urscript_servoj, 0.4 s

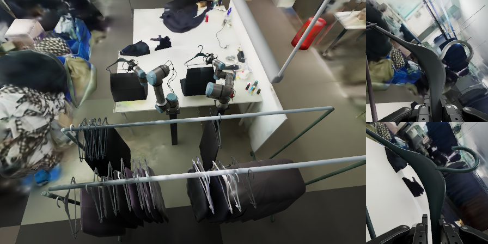R joints 69 -126 148 -178 -50 112, 426 -133 561, 88 35 -32, 46 -48 75, 17. L joints 126 -83 129 -215 -93 130, 420 751 557, 83 53 -17, 45 -47 76, 17. Camera -1265 346 2014, 50 -7 -86, -11 -99 2
servoj([1.2129, -2.1995, 2.5913, -3.1076, -0.8736, 1.9560]) # right
rq_move(206) # right
servoj([2.1970, -1.4546, 2.2450, -3.7597, -1.6216, 2.2760]) # left
rq_move(206) # left

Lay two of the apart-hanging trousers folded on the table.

servoj([1.3041, -1.7708, 2.6500, -3.4522, -0.9751, 1.9595]) # right
rq_move(255) # right
servoj([2.1032, -1.2218, 2.2401, -3.8538, -1.5111, 2.3365]) # left
rq_move(254) # left
